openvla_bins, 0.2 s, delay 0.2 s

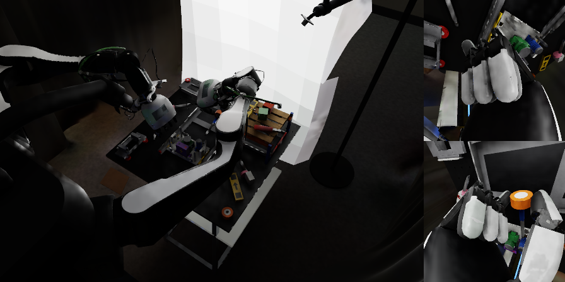R 27 -97 1177, 7 77 64, 88 25 -40, 33, tips 36 100 70, 38 42 76, 23 74 6, 39 72 -7, 54 70 -19. L -220 -70 1112, -63 48 61, 68 72 13, 79, tips 31 -126 77, 34 -22 81, 19 -74 13, 34 -73 -1, 49 -73 -14. Camera 899, 0 -64 -77

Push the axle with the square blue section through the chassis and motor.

128 132 131 128 128 128 0 128 128 128 128 128 128 128 128 128 128 128 128 128 128 128 128 128 128 129 128 128 229 128 128 128 128 128 128 128 128 128 128 128 128 128 128 128
